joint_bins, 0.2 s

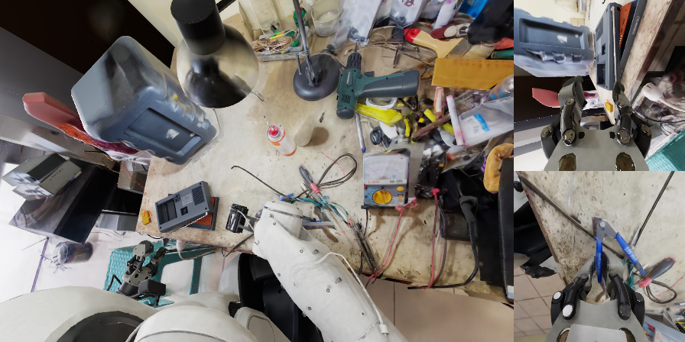R joints -125 -50 88 -130 -73 -29 58, 188 -225 48, 22 29 -93, 84 -54 3, 11. L joints 76 -25 1 -111 146 41 -34, 220 166 104, 78 -54 -30, -36 -1 -93, 49. Camera 92 -425 723, 34 29 -90, -26 -89 -38

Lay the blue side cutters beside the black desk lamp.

156 119 113 138 134 131 145 0 128 128 128 128 128 128 128 105
